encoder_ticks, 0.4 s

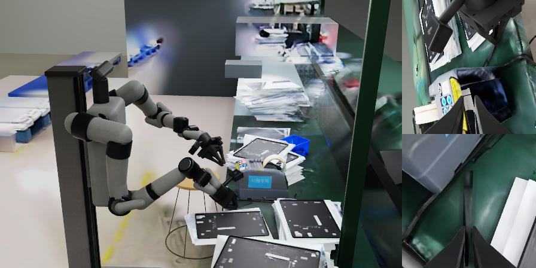R joints 11 3 -8 -136 -62 66 -79, 541 -134 13, 56 40 -73, 57 -82 -2, 8. L joints -26 51 -47 -143 -38 28 -41, 492 -28 142, 59 -58 -56, -54 23 -81, 11. Torso joints 473. Base. Camera 471 -1674 861, -3 94 -34, 100 4 0
2174,2081,1962,504,1344,2799,1146,8,1754,2632,1516,419,1616,2372,1587,11,473,0,0,2048

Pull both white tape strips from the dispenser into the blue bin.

2129,2119,1962,491,1315,2841,1104,0,1718,2639,1489,432,1644,2375,1615,12,473,0,0,2048
